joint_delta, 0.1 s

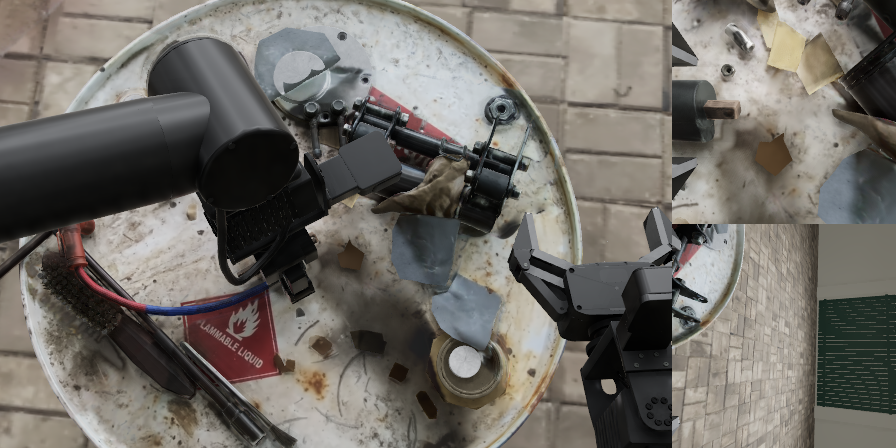R joints 19 -9 -4 -135 -12 39 4, 467 -226 159, 95 15 -27, 15 -99 -2, 107. L joints -83 15 -105 -76 107 70 22, 421 55 23, 0 0 -100, -82 -58 0, 67. Camera 211 -27 933, 27 3 -96, 11 -99 0

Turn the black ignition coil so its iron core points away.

L506495495509489497487460
